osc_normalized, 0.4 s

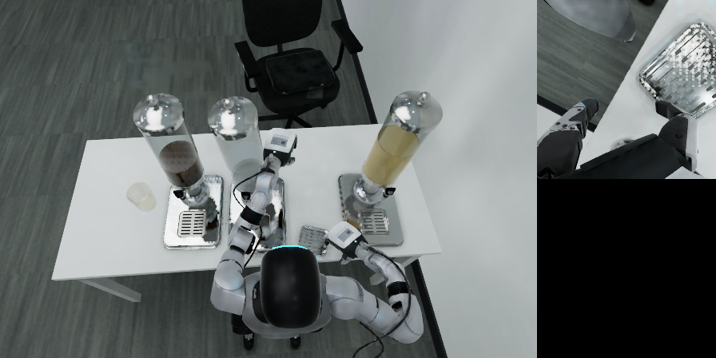R 191 -192 43, -13 6 -99, 84 54 -7, 67, tips 12 93 173, 10 180 179, -1 112 104, -22 117 102, -41 127 102. L 473 -47 248, 21 -47 -86, 92 -20 33, 30, tips 13 110 163, 20 162 176, 17 112 102, 38 117 97, 57 126 94. Camera -125 38 1145, 48 0 -87, -1 -100 0

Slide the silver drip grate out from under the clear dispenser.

[0.000, 0.000, 0.000, 0.000, 0.000, 0.000, -0.33, 0.000, 0.000, 0.000, 0.000, 0.000, 0.000, 0.000, 0.000, 0.000, 0.000, 0.000, 0.000, 0.000, 0.000, 0.000, 0.022, -0.189, -0.057, 0.008, -0.037, 0.069, 0.43, 0.000, 0.000, 0.000, 0.000, 0.000, 0.000, 0.000, 0.000, 0.000, 0.000, 0.000, 0.000, 0.000, 0.000, 0.000]
